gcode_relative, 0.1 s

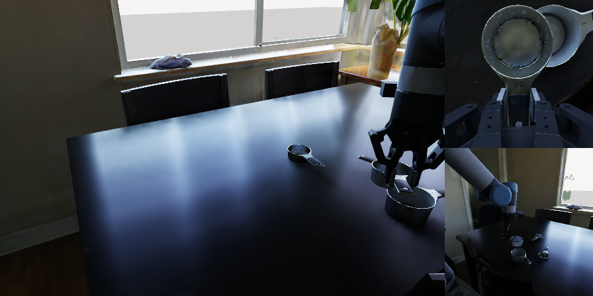R 374 -3 121, -6 5 -100, -69 -72 1, 25. Camera 121 490 414, 79 -42 -45, -47 -88 -2

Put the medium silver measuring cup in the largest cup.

G91 G1 X-6.6 Y-9.0 Z-1.3 A0.4 B0.3 C0.0 S0.0
